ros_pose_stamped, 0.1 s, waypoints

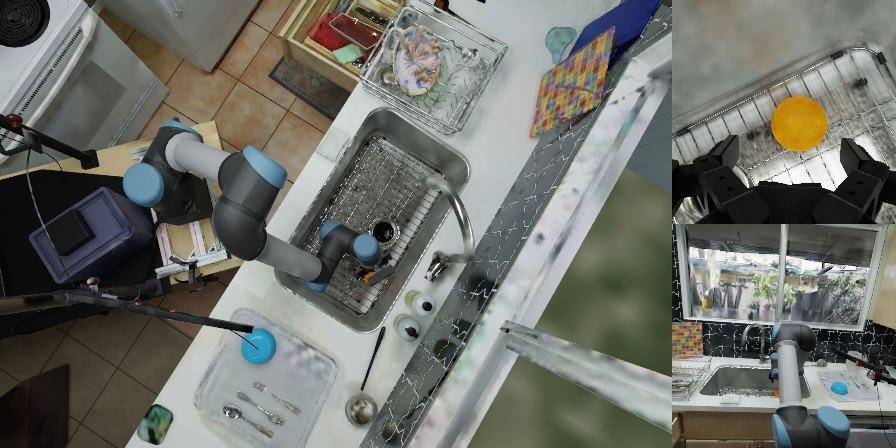R 601 -423 145, 10 -29 -95, -96 -27 -2, 85. Camera 474 -352 1576, 3 9 -100, 96 -26 0
pose: {position: {x: 0.6014, y: -0.4233, z: 0.1447}, orientation: {x: 0.786, y: -0.599, z: 0.129, w: 0.088}}
gripper: {position: 0.0847}

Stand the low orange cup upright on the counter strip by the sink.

pose: {position: {x: 0.5965, y: -0.4261, z: 0.1127}, orientation: {x: 0.777, y: -0.614, z: 0.110, w: 0.081}}
gripper: {position: 0.0848}
